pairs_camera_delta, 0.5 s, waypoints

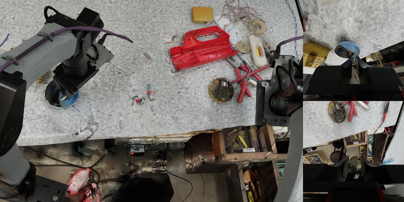R 281 43 738, 4 4 100, 100 6 -5, 39. L -224 -21 827, -14 39 91, 74 65 -17, 14. Camera 843, 13 -35 -93

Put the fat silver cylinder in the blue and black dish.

R: position x=+0 y=-1 z=+0 rotation rx=+0.0 ry=-0.5 rz=-0.5 grip=+1 | L: position x=-8 y=+0 z=+18 rotation rx=+0.6 ry=+3.6 rz=+8.7 grip=-3
